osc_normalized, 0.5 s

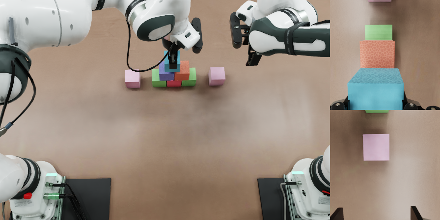R 440 -287 184, 0 -1 -100, 100 2 0, 89. L 424 1 178, -2 0 -100, -100 -1 2, 59. Camera -98 24 1029, 35 1 -94, -1 -100 -1

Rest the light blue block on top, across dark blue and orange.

[0.007, 0.008, -0.008, 0.002, 0.006, 0.000, -1.00, -0.004, 0.002, -0.004, 0.000, 0.000, 0.000, 0.58]
